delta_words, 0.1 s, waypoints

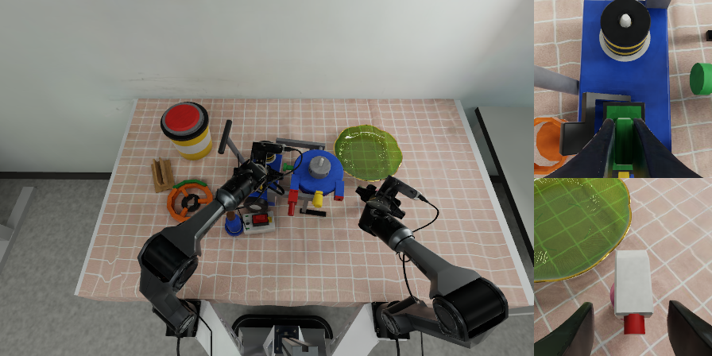R 335 817 369, 41 71 57, 80 1 -59, 50. L -33 793 439, 8 86 50, 99 0 -15, 11. Camera 947, -2 88 47, 100 2 0

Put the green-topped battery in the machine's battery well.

R right 0 tipaway 0 close 1 L right 1 down 6 tipaway 0 close 11
